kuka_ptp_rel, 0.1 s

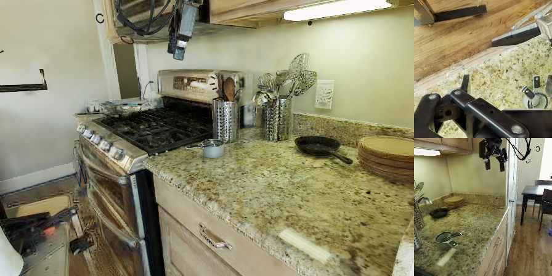R joints -1 -15 -1 -118 12 92 9, 426 40 351, -21 21 -96, 23 96 16, 88. Camera 216 -484 341, 46 83 -32, 87 -49 -4

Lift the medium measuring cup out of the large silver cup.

PTP_REL {A1 0.65, A2 1.45, A3 0.62, A4 0.13, A5 -0.51, A6 1.29, A7 -1.18}
GRIP(47.8)
